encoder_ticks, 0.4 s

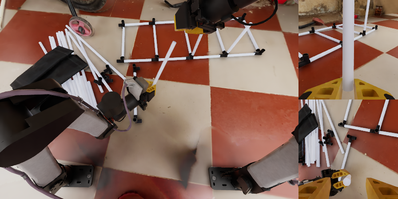R joints 20 110 122 -70 -25 13, 407 -92 289, 31 56 -76, 33 -82 -47, 39. L joints -42 118 30 84 7 -2, 325 -4 96, 67 -74 -6, -74 -67 3, 11. Camera 71 -4 558, 39 2 -92, 1 -100 -2
2271,3299,3436,1252,1766,2192,39,1575,3387,2389,3004,2122,2027,11

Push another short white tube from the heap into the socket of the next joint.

2271,3300,3438,1252,1766,2188,40,1585,3404,2407,3016,2154,2043,0
